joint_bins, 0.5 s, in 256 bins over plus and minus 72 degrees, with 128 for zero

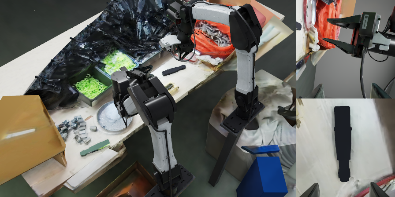R joints -2 108 87 -66 -7 -71, 365 -220 101, 6 13 -99, 94 -35 2, 45. L joints -15 108 44 53 68 -91, 345 -23 152, 13 -99 -7, 20 -5 98, 43. Camera -243 588 1083, 43 -44 -79, -70 -71 1

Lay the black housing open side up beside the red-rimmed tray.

129 129 127 129 128 129 114 128 128 127 129 127 128 114
